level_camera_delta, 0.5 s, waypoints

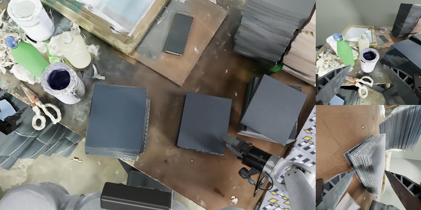R 227 956 109, -71 45 54, -37 -89 27, 70. L -394 768 201, 44 59 68, 85 -3 -52, 83. Camera 1010, 0 97 24, 100 0 0

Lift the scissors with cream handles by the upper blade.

R513467503510498516504 L500500500500500500501
